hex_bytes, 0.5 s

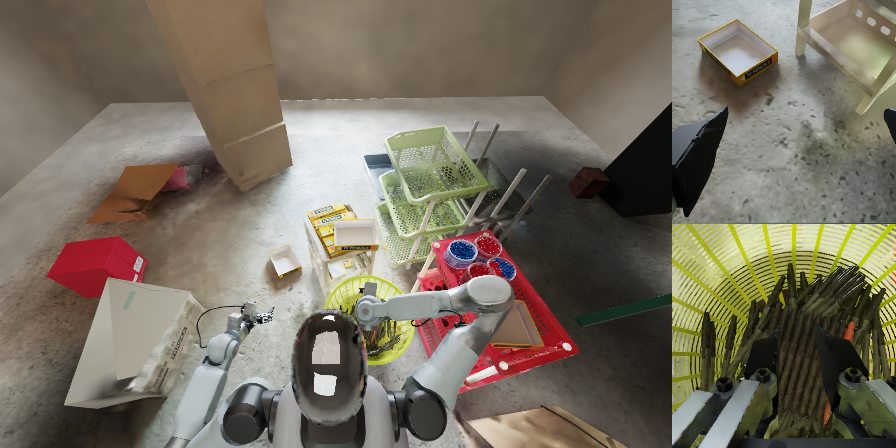R 113 1093 447, 6 89 45, 99 0 -14, 22. L -348 1146 465, 23 60 77, 97 -3 -26, 92. Camera 1556, -1 77 63, 100 2 0

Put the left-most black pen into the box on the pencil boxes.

73274D8FE7917AD8D8C2C800800800800800800000
